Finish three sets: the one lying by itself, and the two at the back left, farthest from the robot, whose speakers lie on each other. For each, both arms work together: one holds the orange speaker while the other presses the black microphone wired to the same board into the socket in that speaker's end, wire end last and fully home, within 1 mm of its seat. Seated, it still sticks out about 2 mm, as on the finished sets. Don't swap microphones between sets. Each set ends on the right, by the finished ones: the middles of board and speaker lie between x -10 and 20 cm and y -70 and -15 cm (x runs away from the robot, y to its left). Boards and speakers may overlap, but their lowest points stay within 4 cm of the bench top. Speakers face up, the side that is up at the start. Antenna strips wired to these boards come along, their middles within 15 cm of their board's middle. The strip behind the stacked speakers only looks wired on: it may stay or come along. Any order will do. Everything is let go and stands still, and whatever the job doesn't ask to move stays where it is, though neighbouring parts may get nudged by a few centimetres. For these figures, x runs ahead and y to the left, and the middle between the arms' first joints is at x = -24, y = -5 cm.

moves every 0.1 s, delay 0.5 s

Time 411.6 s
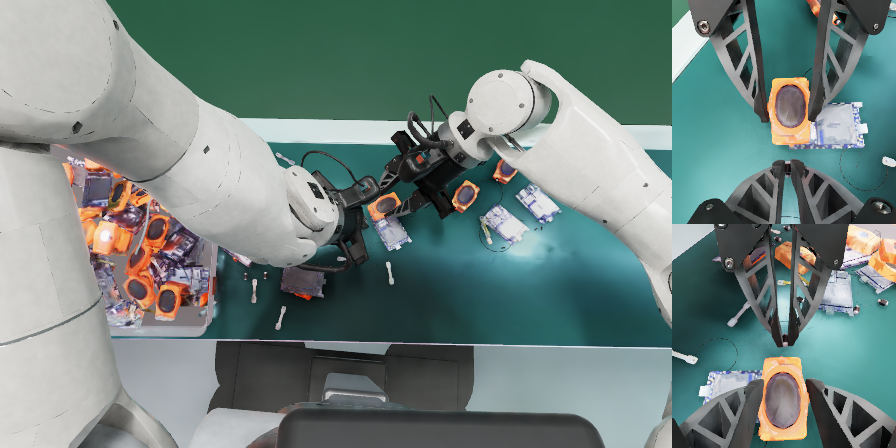C576 R521683302443576468451500587032e604620261 L512682298541588523548501412004e455553285

L503501505501501499500
L504500504
L504500503
L505500502
L504500502
L503500502
L504500502
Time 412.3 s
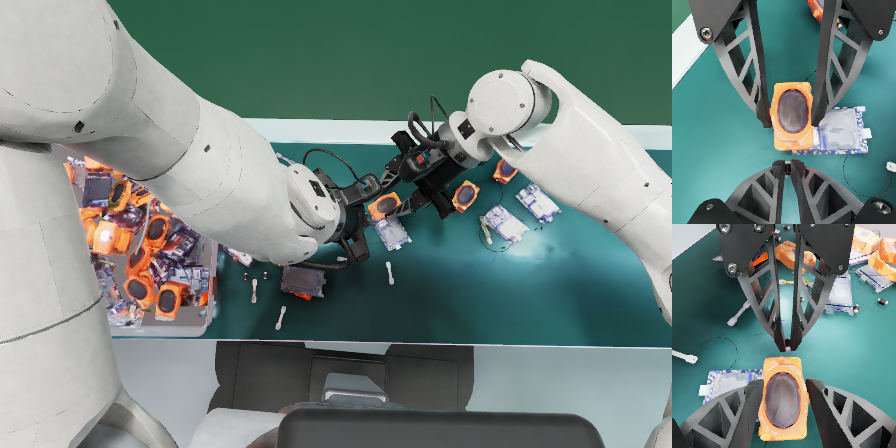C576 R521683302443576468451500587032e604620261 L513682300542588524548501412004e455553285

L504500502
L502500501
L501500501
hold
L501500500500500500508
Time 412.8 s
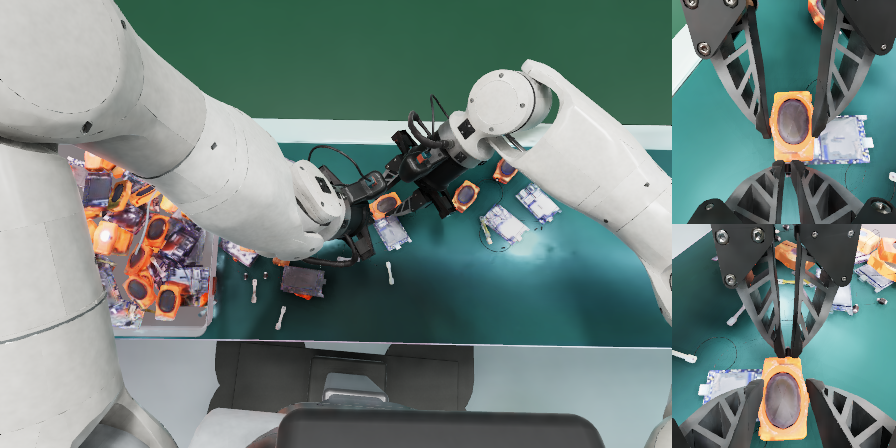C576 R521683302443576469451500587032e604620261 L515682301542588524548501412004e456553285

L501500500500500500508
L500500500500500500505
hold
L497499498
L494498497
L492498495
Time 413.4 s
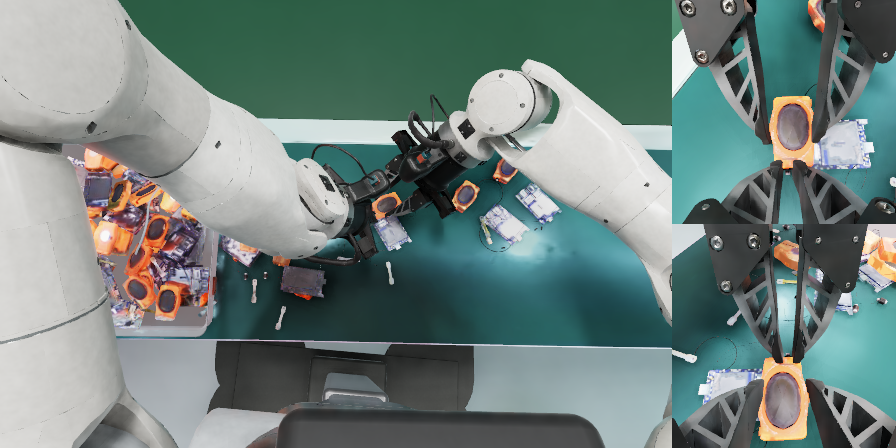C576 R521683302443576469451500587032e604620261 L515682301542588524548501412009e456554285

L492498495
L495498496
L498499498
hold
hold
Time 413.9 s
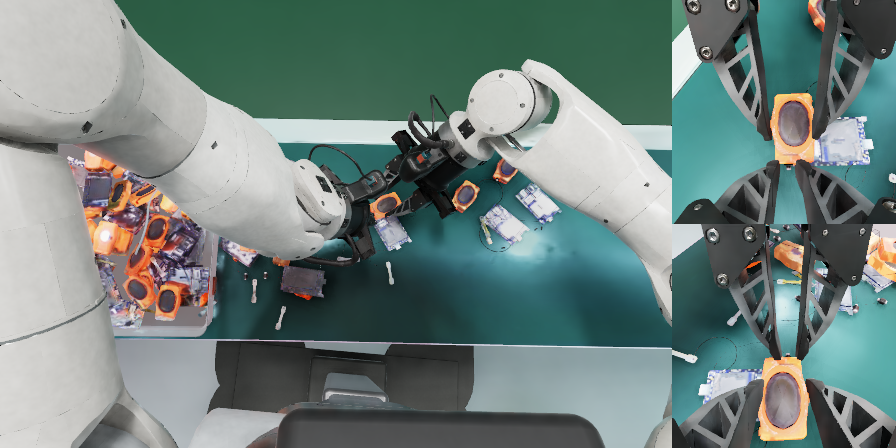C576 R521683302443576468451500587032e604620261 L514682301542588524548501412011e456553285

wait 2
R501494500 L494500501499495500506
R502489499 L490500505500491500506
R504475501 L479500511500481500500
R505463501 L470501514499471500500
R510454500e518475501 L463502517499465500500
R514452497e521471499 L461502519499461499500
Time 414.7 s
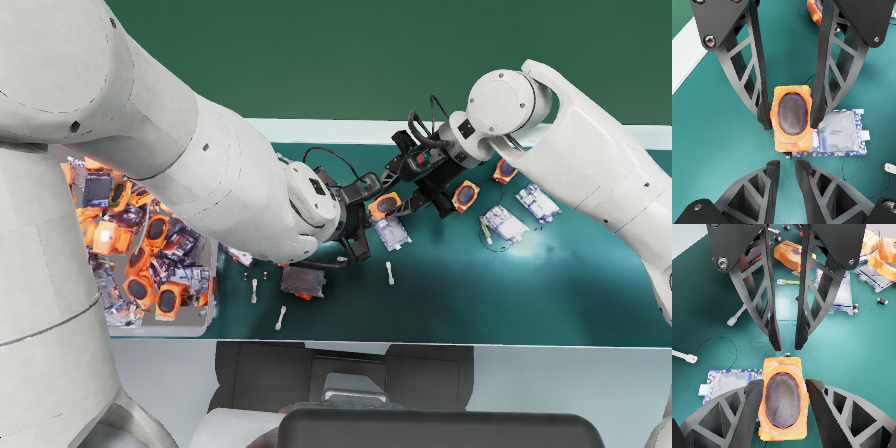C576 R521682302443576468451500587032e605619261 L512681300541588524550501413014e453553284

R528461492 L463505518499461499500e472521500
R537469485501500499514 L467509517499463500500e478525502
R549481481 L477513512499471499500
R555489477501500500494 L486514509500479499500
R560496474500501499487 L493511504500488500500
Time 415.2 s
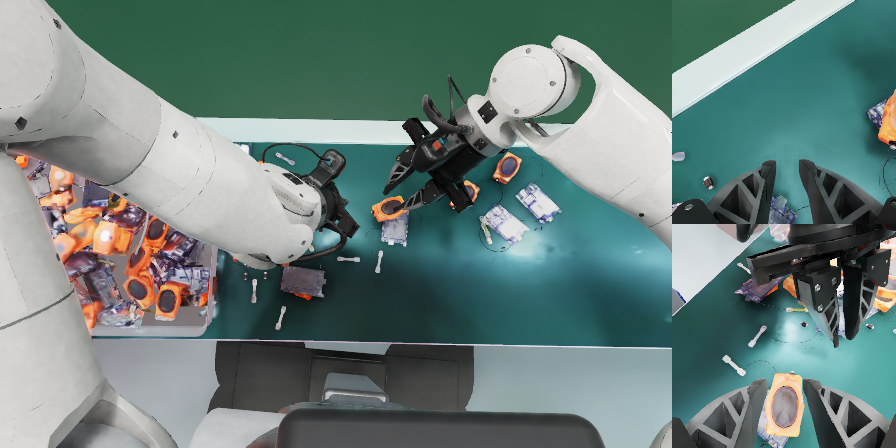C576 R524667300443575468451501587027e610613259 L498681309525588541584501446017e446555284

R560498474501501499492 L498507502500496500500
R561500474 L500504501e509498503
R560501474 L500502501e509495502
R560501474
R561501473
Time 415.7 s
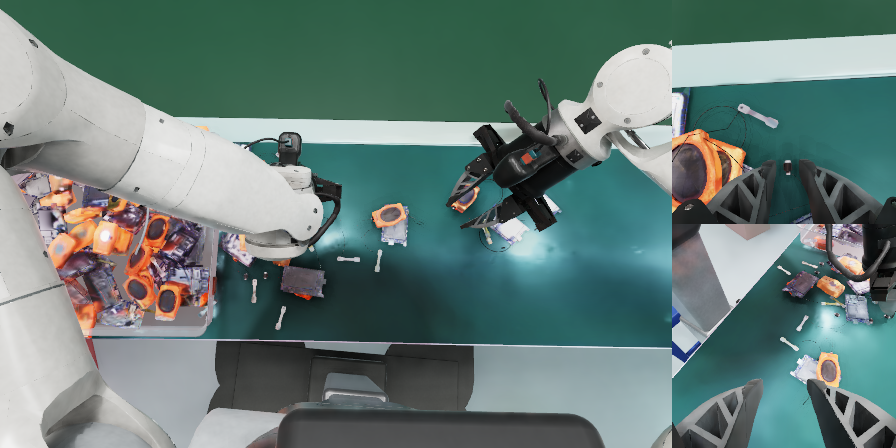C576 R550655288444576468451500587027e625598242 L485687316501588547600500498017e439565286

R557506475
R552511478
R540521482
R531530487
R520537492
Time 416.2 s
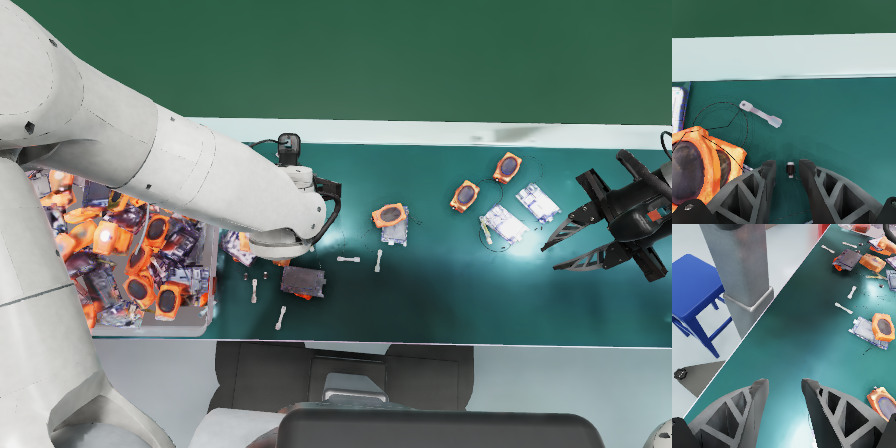C576 R580655273444577469450499587026e632582221 L485688316501588547600500498017e441565286

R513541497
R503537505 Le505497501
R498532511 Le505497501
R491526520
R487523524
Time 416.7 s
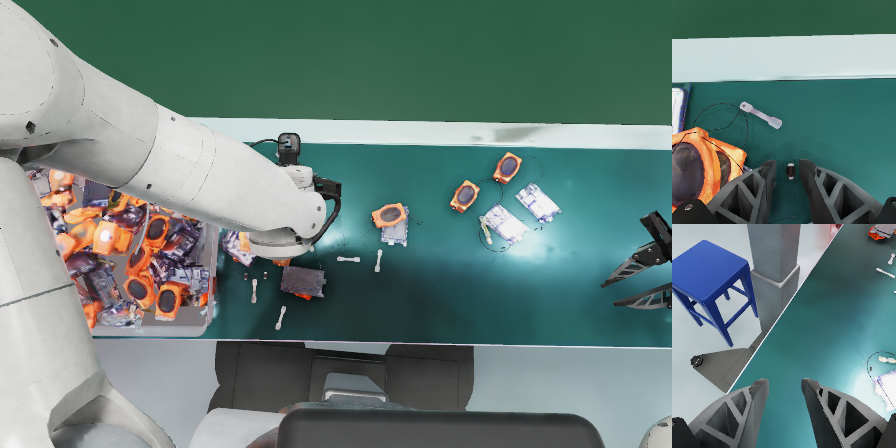C576 R599667264444577469451499587026e632578216 L485688316501588547600500498017e441565286

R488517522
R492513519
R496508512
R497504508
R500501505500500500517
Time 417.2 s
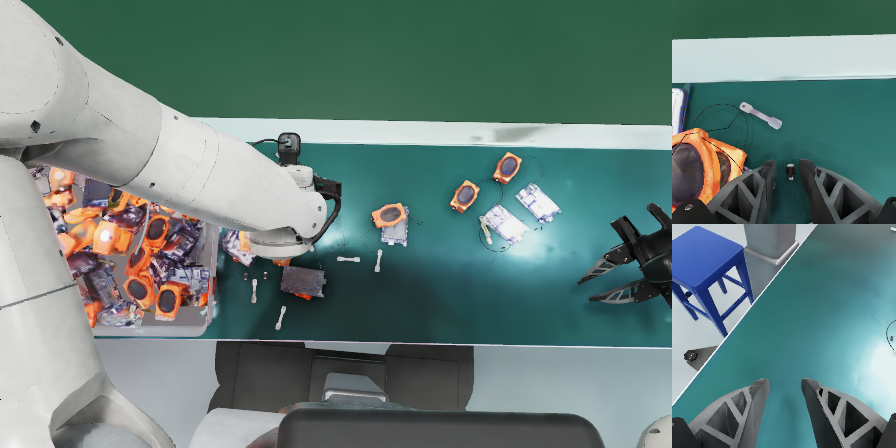C576 R597682269444577468451500587026e632587223 L485688316501588547600500498017e442565287

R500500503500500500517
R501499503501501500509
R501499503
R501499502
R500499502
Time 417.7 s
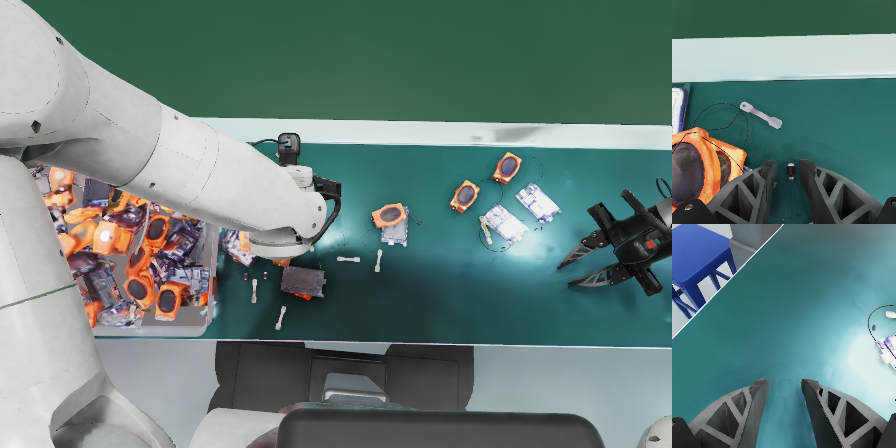C576 R594687275444576468451501587033e631594229 L485688316501588547600500498017e442565287

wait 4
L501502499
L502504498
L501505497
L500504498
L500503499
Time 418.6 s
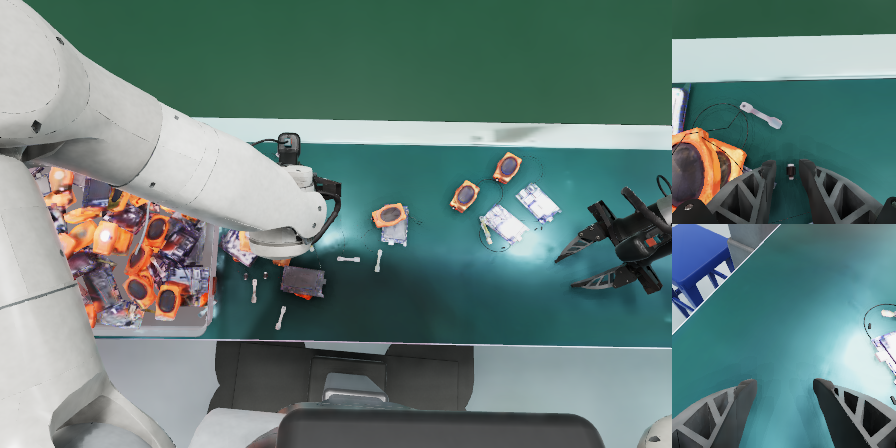C576 R594687276444577469452500587042e630594229 L485688316501588547600500498017e442565287

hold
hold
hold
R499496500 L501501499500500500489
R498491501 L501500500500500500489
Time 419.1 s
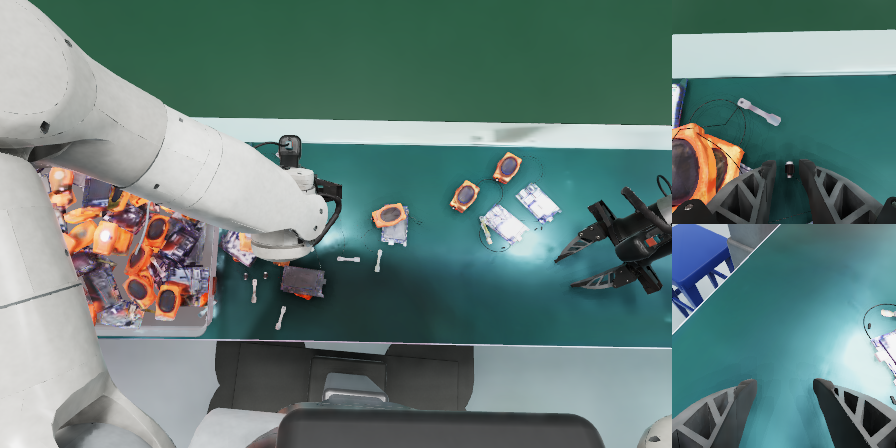C576 R594686276444577469452500588042e631594229 L485689316501588547600500499017e443565287

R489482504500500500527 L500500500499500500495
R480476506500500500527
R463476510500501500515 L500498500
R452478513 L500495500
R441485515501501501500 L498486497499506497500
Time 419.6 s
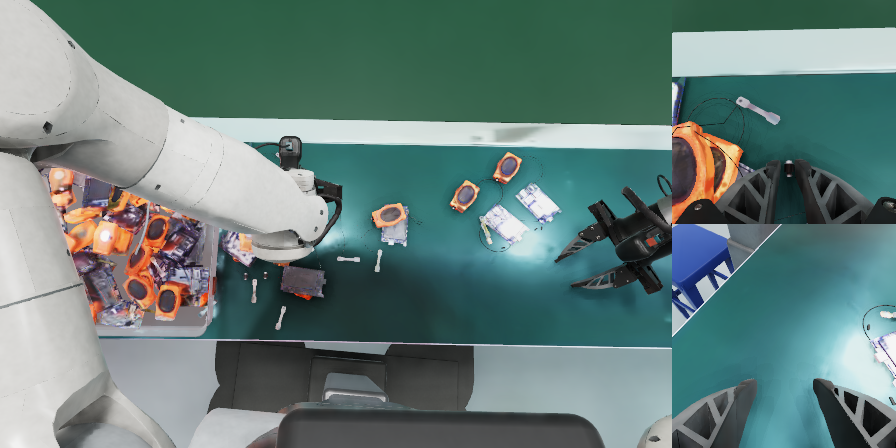C576 R594686276444577469452500588042e631593229 L485689316501588547600500498008e443566287

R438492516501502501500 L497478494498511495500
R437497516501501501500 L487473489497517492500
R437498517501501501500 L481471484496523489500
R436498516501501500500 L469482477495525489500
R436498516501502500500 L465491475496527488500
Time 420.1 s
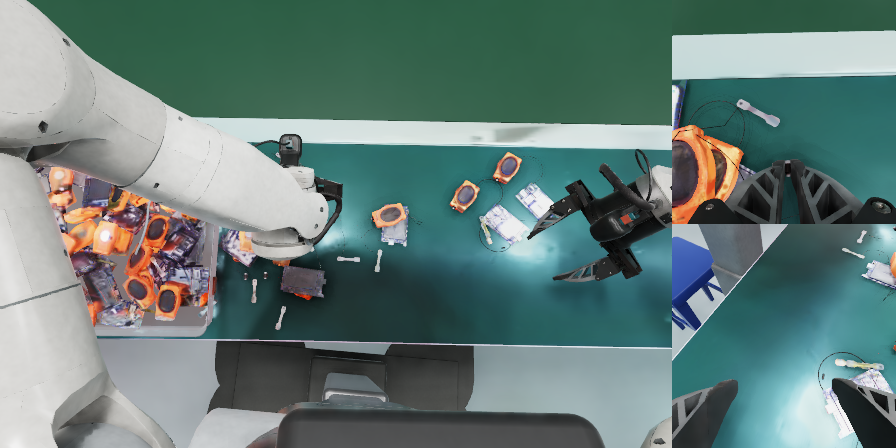C576 R578675281444577470455501589069e630593231 L485688316503588547600499496004e441564285

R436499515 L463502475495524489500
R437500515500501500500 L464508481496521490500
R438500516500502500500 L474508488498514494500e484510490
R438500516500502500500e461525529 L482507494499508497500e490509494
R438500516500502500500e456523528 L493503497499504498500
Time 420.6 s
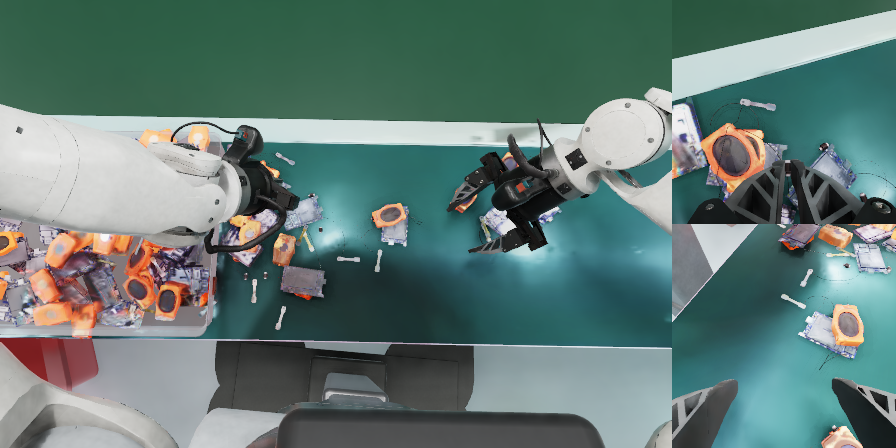C576 R547674291443578474459501591069e623604244 L477676308536588533588480458004e422551271

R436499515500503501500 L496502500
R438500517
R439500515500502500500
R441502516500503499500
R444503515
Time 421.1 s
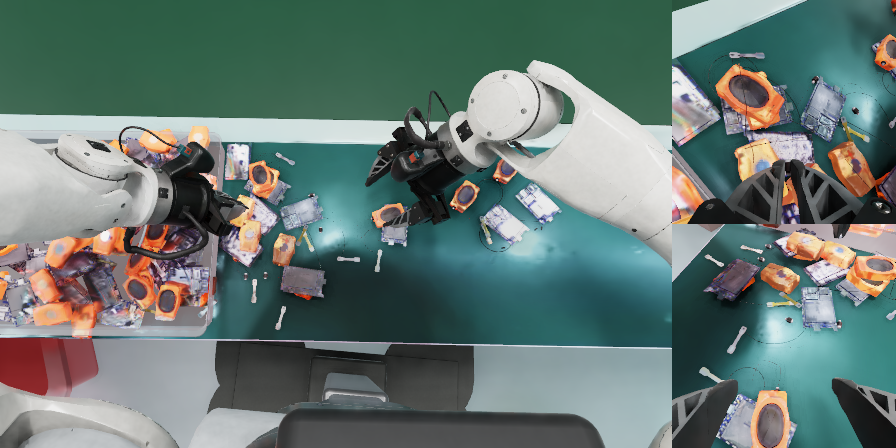C576 R515674301442579477463500593069e607615261 L464679301554583515569466436004e412553264

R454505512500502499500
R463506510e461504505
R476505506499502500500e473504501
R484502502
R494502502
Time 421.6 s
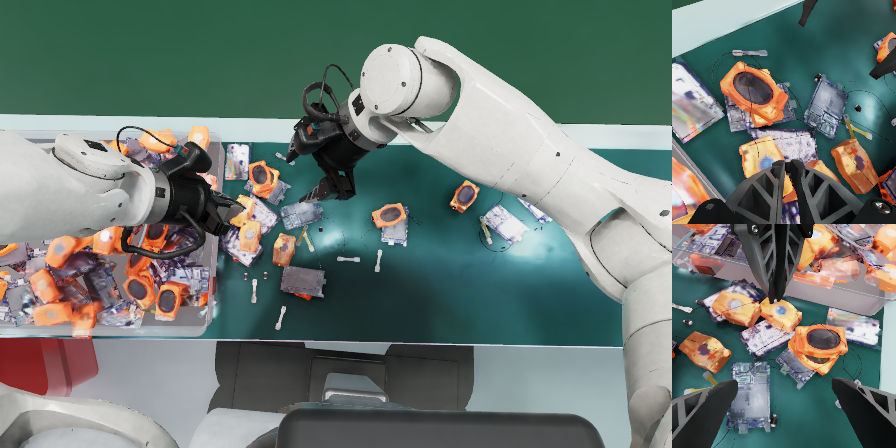C576 R480674312441578480468500595069e581621274 L464679301554583514569466436004e412553264

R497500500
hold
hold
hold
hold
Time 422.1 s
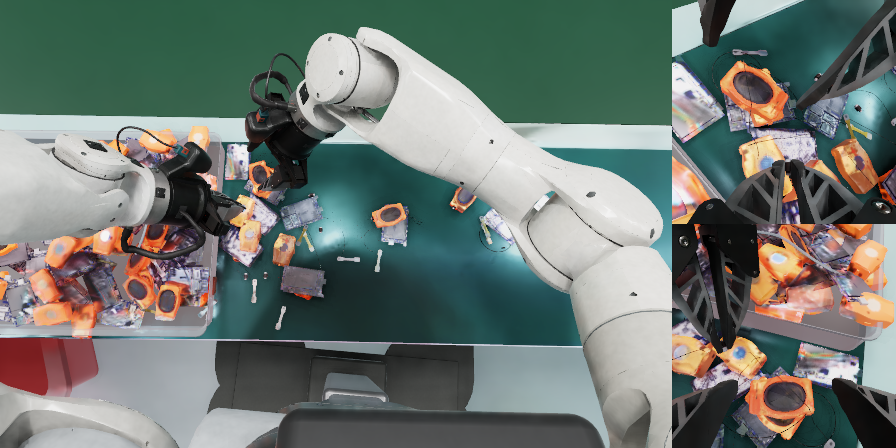C576 R470676315441579482471500596069e568621277 L464679301554583514569466436004e412553263

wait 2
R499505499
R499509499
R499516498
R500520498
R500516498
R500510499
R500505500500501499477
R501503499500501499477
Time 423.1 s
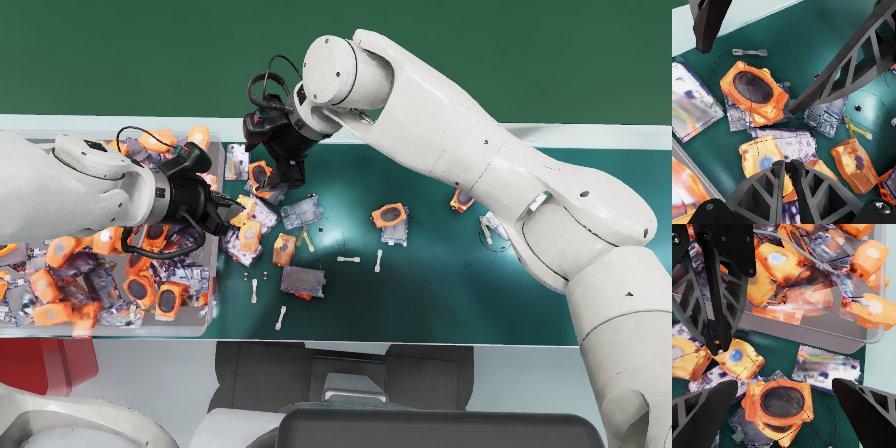C576 R469679315440578482471500596069e567622277 L464679301554583514569466436004e412553263

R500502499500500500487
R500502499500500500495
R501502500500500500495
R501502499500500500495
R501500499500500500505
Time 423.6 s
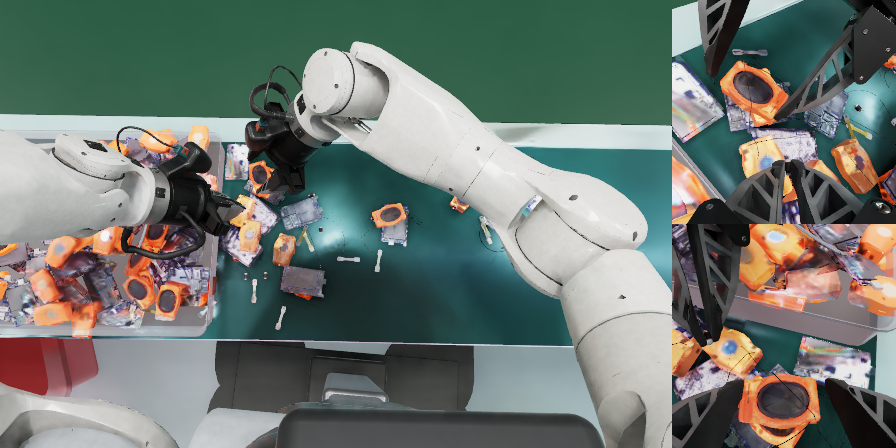C576 R468683315441579482471500596055e565623276 L464679301554583514569466436004e412553263

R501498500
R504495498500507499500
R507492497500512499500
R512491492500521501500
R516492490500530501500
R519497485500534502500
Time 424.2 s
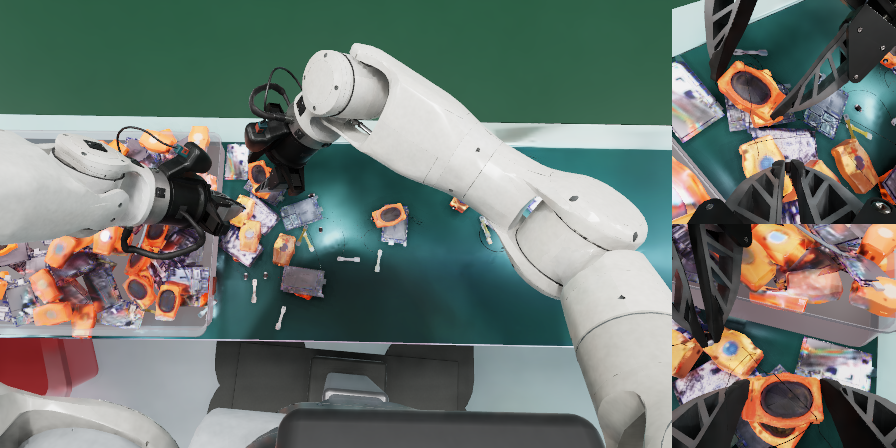C576 R468683315441578482471500596051e568625274 L464679301554583514569466436004e412553263

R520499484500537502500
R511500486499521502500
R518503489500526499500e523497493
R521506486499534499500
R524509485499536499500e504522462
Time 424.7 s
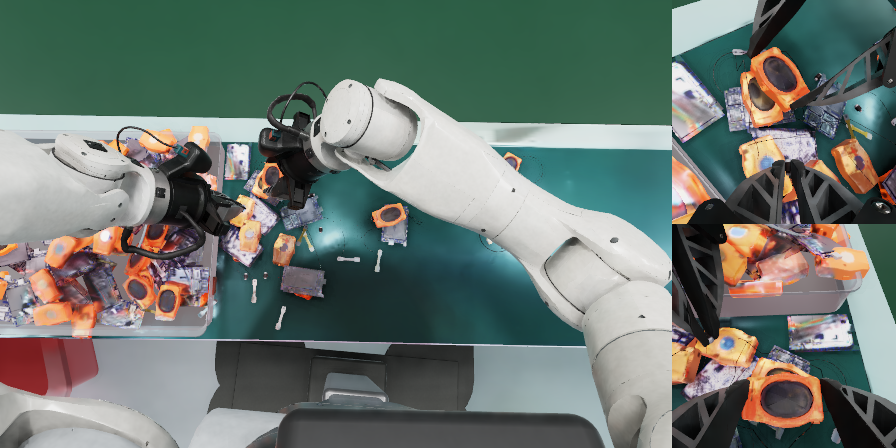C576 R476680313440580511517499599051e578632265 L464679301554583514569466436004e412553263

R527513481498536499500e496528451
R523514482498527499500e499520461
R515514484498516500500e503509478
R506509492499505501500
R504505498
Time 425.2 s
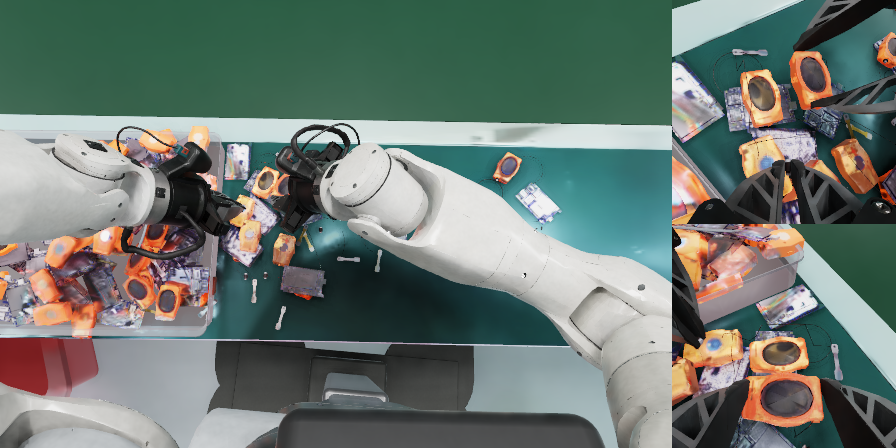C576 R481681310447578533552499585051e584638255 L464679301554583514569466436004e412553263

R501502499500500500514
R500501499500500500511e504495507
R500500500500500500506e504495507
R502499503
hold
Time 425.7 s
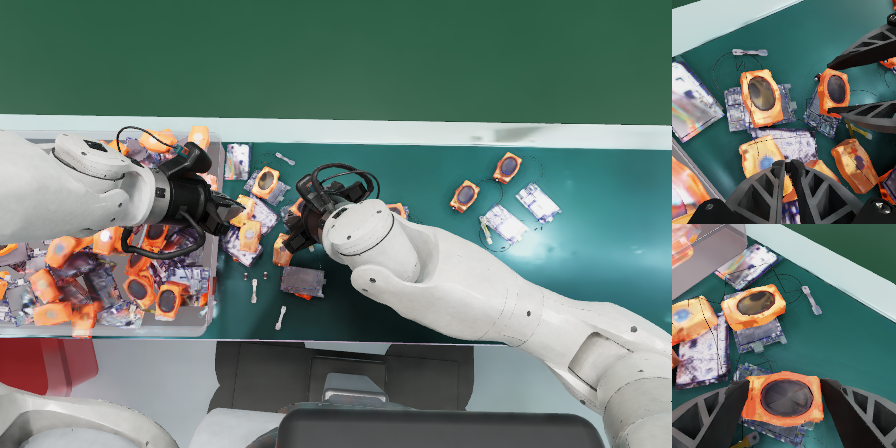C576 R488686304460579547576500565051e585644244 L464679301554583514569466436004e412553263

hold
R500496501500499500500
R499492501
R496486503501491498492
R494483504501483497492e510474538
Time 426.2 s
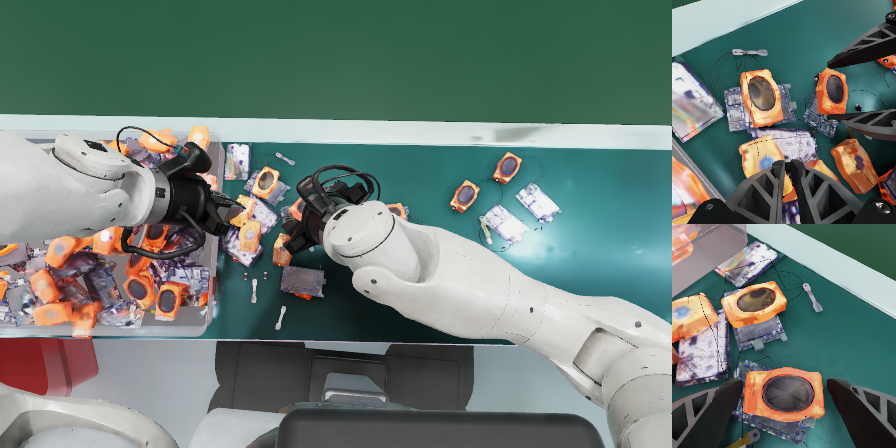C576 R488687304460579546576500566062e586642246 L464679301554583514569466436004e412553263

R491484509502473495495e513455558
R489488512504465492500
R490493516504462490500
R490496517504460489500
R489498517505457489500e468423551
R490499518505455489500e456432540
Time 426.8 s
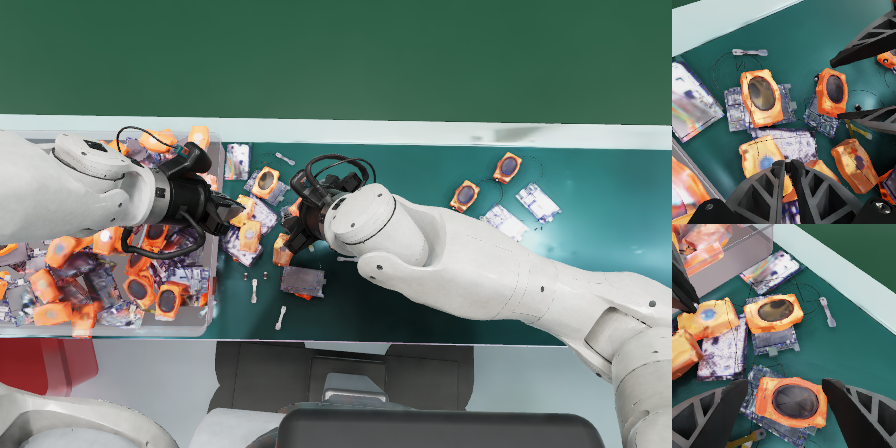C576 R485681303452581534556499583054e587632258 L464679301554583514569466436004e412553263

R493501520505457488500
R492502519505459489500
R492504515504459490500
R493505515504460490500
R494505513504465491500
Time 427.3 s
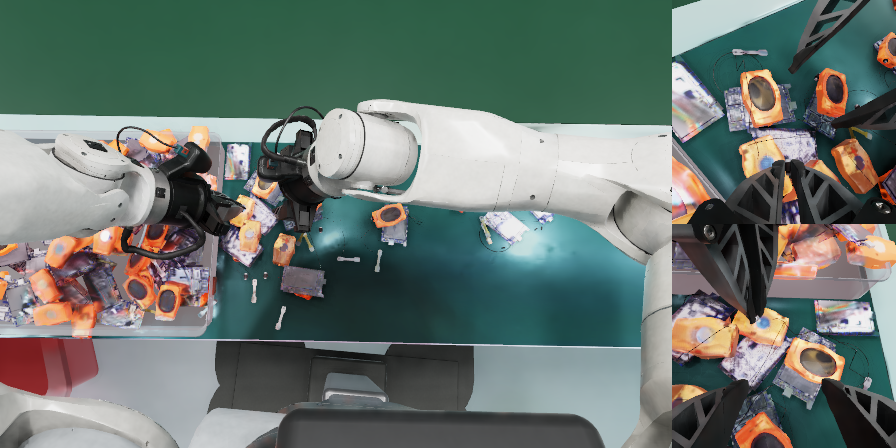C576 R477679307451587498482492598054e578604283 L464679301554583514569466436004e412553263

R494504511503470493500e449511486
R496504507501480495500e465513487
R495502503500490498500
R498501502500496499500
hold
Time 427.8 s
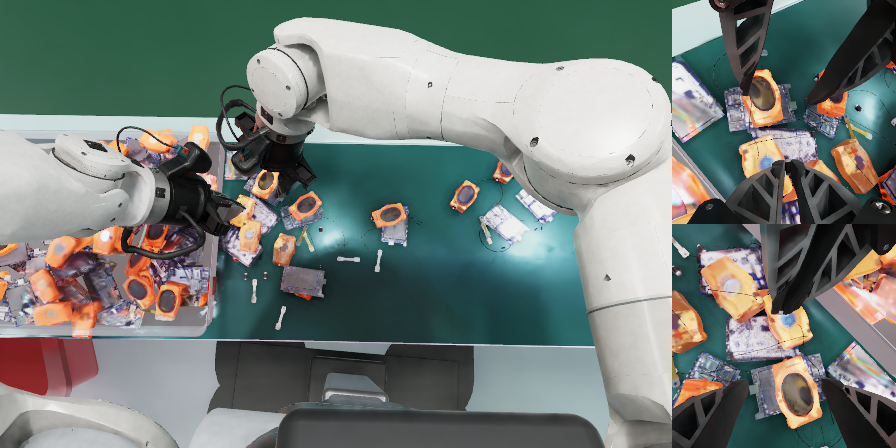C576 R473681312475594476422495563054e552591289 L464679301554583514569466436004e412553263

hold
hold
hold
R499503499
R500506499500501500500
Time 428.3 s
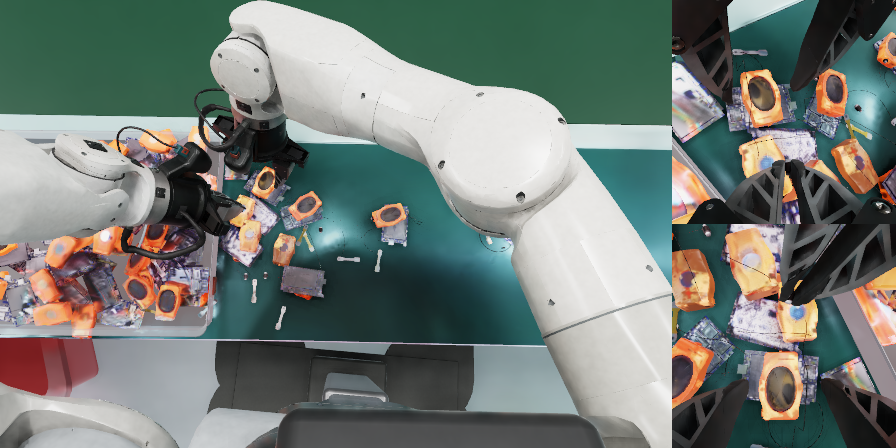C576 R472682314488596473408500540054e537595285 L464679301554583514569466436004e412553263

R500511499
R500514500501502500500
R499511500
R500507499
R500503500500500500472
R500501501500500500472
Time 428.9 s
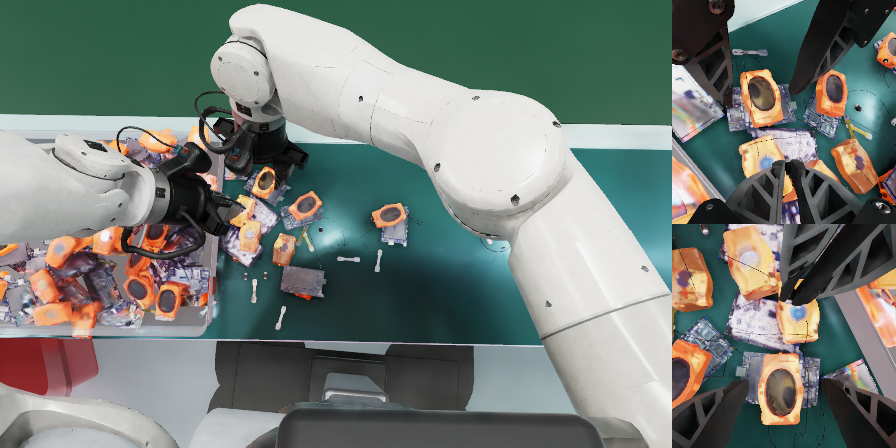C576 R472684314488596473409500541054e536595284 L464679301554583514569466436004e412553263

R500500501500500500484
R500500500500500500494
R500500500500500500494
R500500500500500500494
R500499500500500500504
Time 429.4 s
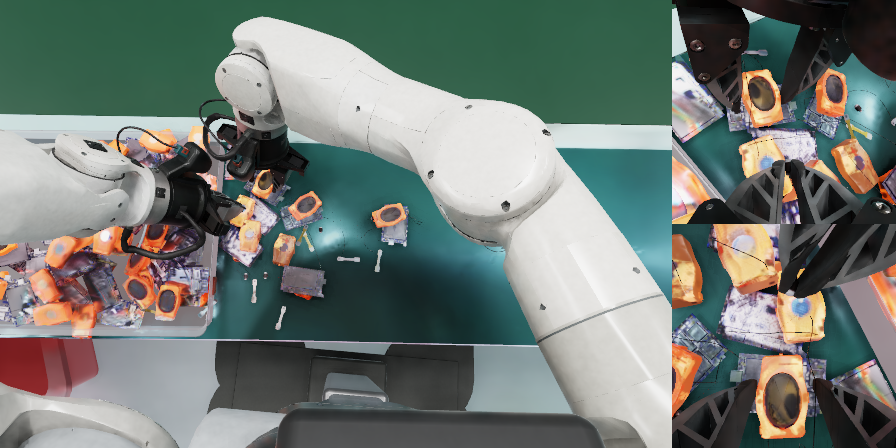C576 R472688314488596474409500542037e536597283 L464679301554583514569466436004e412553263

R500497500
R501494500501503503500
R503491501503506506500
R506489500507510510500 L502500503
R506487497509514514500 L505501506
R508488495509514515500 L508502510
R507490494509513514500 L509502512
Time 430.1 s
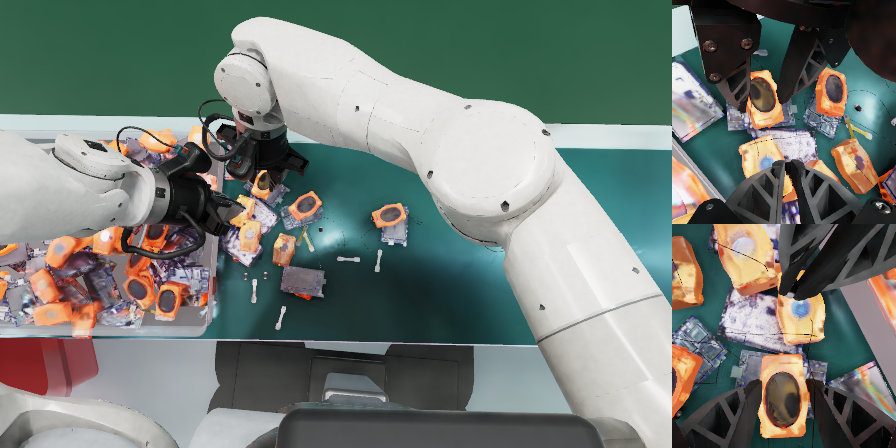C576 R472687314487596474409500542032e538597284 L464679301554583514569466436004e412553264

R504493494506509510500e537507498 L507501510
R502495495503505506500e523509497 L504501507
R499497497501503504500 L501501504
R500498499
R500498501
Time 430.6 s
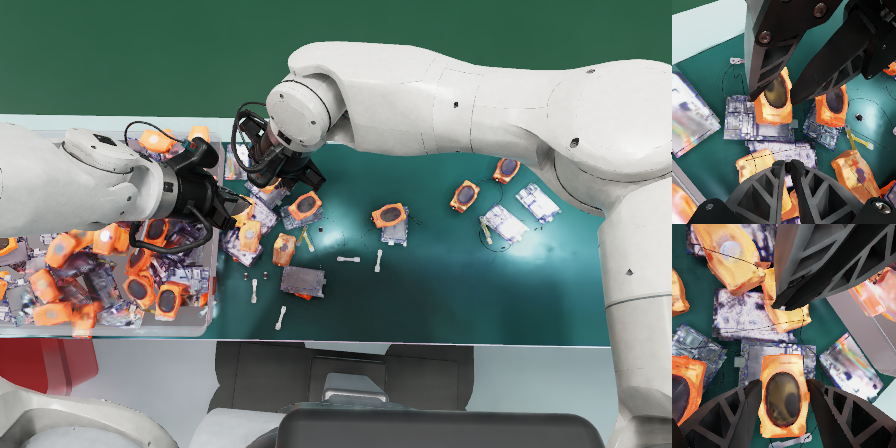C576 R475683314464593494424474560032e563592289 L467679303555583514569466436004e413554265

R499498502
R499499502
R499499502
hold
hold
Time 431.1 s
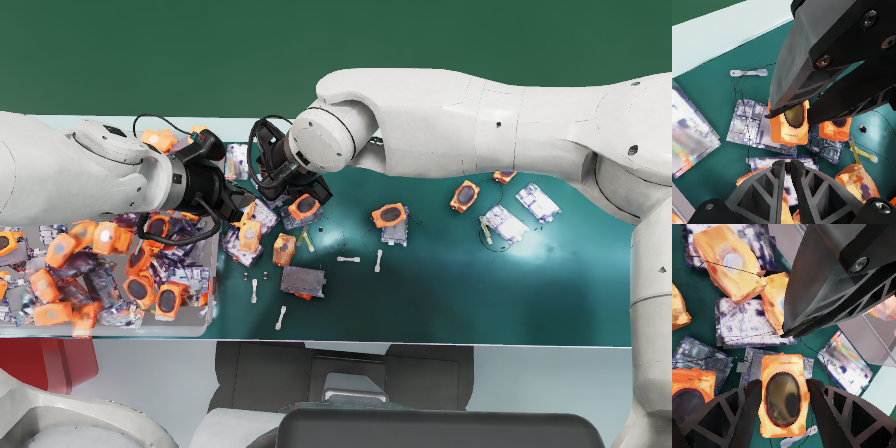C576 R476682312457590501431466564032e572594288 L468680305554583514569466436004e415555267

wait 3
L501500502501500499500
L502499504502500498500
L503499504
L503500504
L503500504
L502500504
L503500503
L503500503
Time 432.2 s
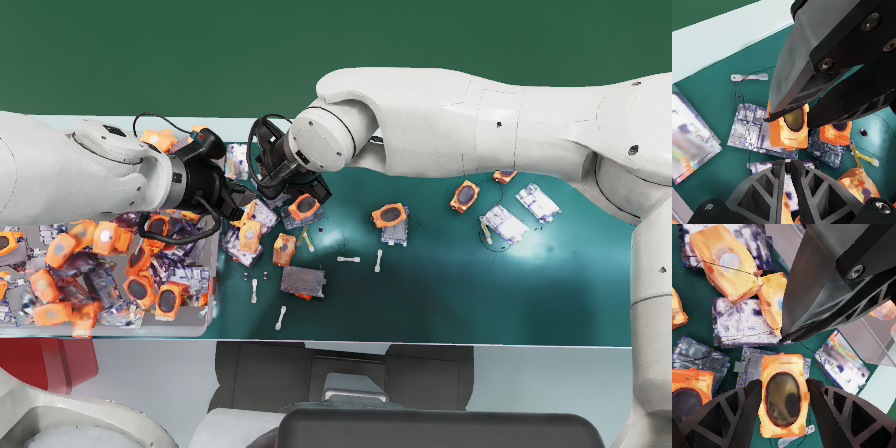C576 R476681313457590502431466564032e572594288 L469680306556582515568466435004e415555267

L503499503
L503499503
L503499502
L502500501
L501500500500500500508
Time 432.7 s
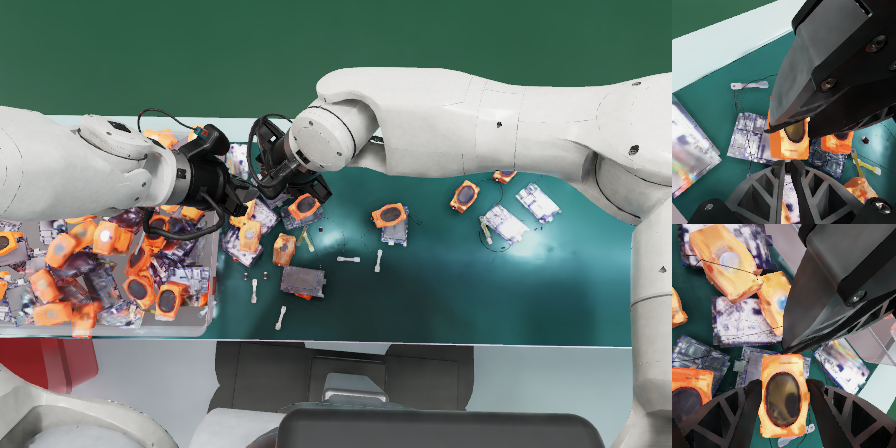C576 R476681313457590502431466564032e572594288 L470680308556582516568466435004e415556268

L501499500500500500508
L500499499500500500505
hold
L498499497
L495498494
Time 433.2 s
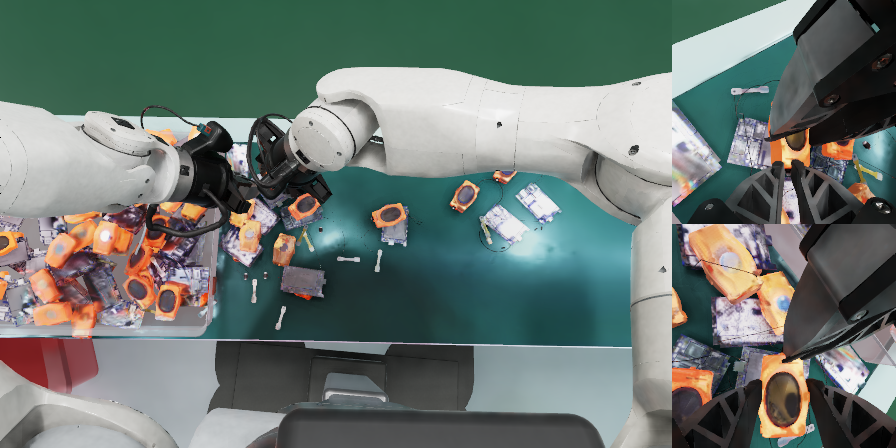C576 R476681313457590502431466564032e572594288 L471680309556582516568466435005e416556269

L494497493
L495497493
L498498496
hold
hold
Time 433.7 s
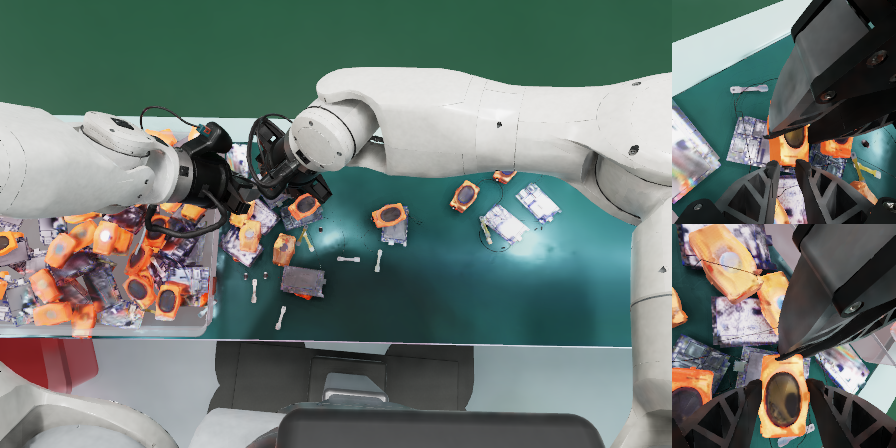C576 R476681313457590502431466564032e572594288 L470679308555582516568466436011e415555268

hold
R501494500498501499500 L500499499
R502488499497502498500 L498498498
R503473501495506495500 L496496495
R505462499493509493500 L495495494
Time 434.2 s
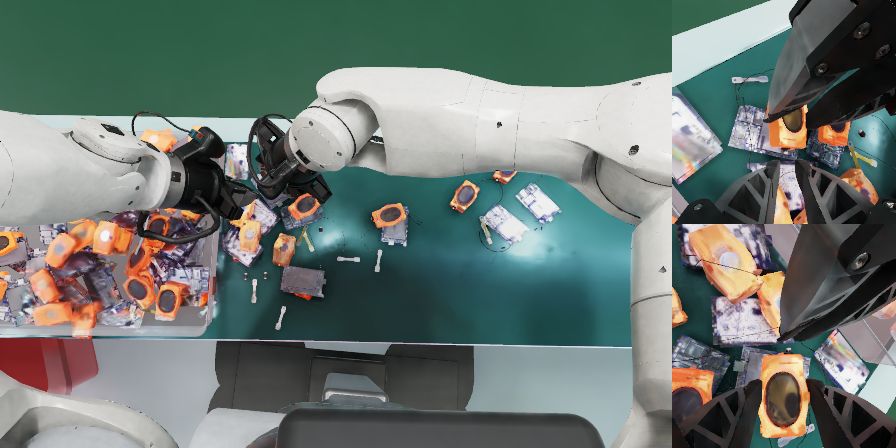C576 R476681313457590502431466564032e572593288 L469679306555582516568466436011e414554266

R509453499492511493500 L497496495
R516451496490513492500 L498497497
R531460492490513492500e520485498 L499499498
R542469488492511493500e531491494
R553483482494508495500
R559489479496504497500
